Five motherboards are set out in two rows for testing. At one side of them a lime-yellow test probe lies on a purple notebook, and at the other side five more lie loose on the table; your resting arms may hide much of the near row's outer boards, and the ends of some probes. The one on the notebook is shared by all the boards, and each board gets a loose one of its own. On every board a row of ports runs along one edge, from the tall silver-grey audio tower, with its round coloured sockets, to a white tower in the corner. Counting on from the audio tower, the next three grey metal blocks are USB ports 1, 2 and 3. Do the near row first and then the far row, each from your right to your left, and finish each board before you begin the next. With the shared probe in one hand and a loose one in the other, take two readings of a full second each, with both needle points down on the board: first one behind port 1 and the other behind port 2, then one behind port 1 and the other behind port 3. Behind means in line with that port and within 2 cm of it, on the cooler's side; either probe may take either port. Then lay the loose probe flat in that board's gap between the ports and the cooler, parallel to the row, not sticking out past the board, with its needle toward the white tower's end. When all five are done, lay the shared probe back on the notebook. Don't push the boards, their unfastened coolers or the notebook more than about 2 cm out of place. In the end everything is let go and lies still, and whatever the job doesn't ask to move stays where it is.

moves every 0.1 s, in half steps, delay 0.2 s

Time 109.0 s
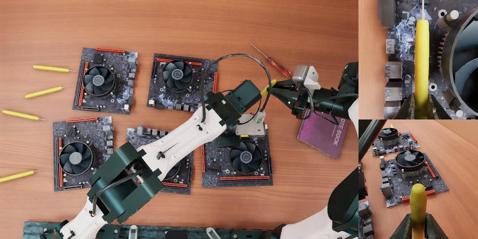C577 R555681312415538536538499592010 L536704286528595489498489401010

L500518498
L502514498
L504512498500500500491
L502516496498500502491
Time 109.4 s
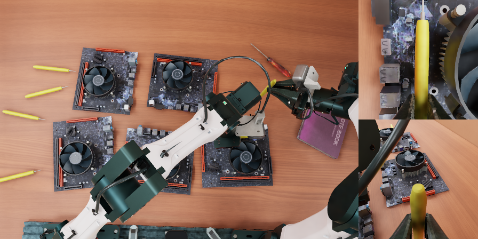C577 R555681312415538536538499592010 L536707285527595488498488401010

L500516496
L502514498
L502504498
hold
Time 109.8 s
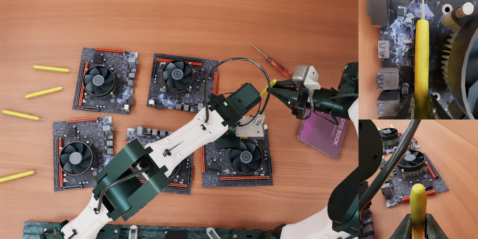C577 R555681312415538536538499592010 L536709285527596488498488401010

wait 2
L504488502502500498514
L504478502502500496508
L506466504504498494505
L506456506506498494500
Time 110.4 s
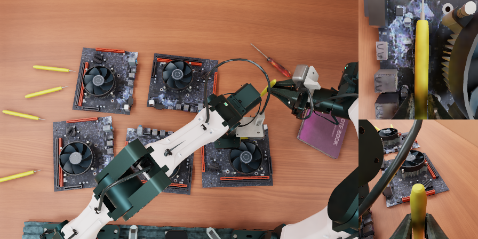C577 R555681312415538536538499592010 L536710285527596487498488401016

L502440508508498492500
L501422512509498490500
L481402517511496487500
L461390522513496487500
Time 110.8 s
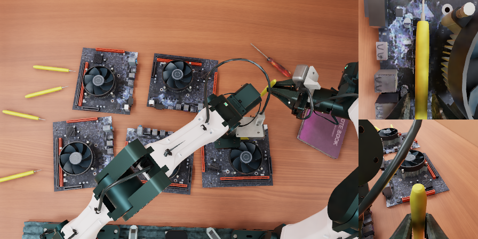C577 R555681312415538536538499592010 L536709285527595488498488401018

L437404525513494489500
L419424532512494491500
L415444530508494496500
L417456530508496498500
